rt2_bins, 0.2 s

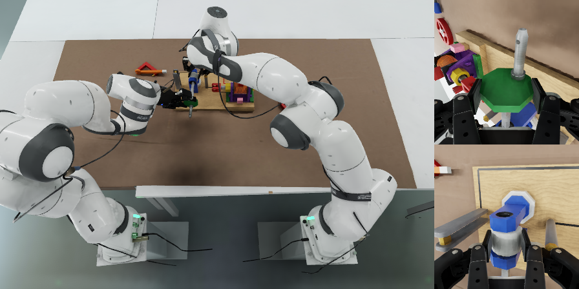R 598 124 100, 1 33 -94, -2 -94 -33, 40. L 459 137 96, 25 -69 -68, 2 70 -71, 61. Camera -179 1 1049, 42 2 -91, 0 -100 -2

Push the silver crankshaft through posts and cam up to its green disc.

0 128 128 128 128 128 128 254 132 128 128 128 128 128 196
